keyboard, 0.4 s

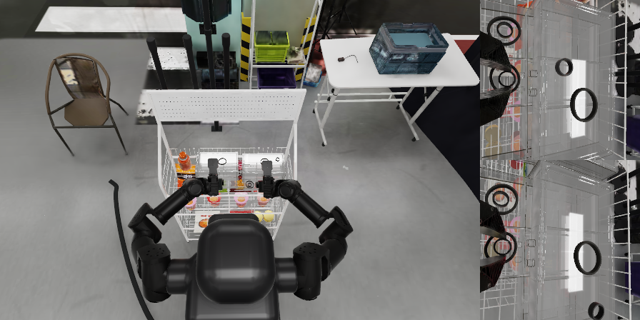R 146 1339 686, -3 85 53, 100 1 4, 22. L -106 1335 694, -2 84 54, 100 0 4, 21. Camera 1402, 1 85 53, 100 -2 0

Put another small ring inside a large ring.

R> d1 f6 x11 L> f6 x10
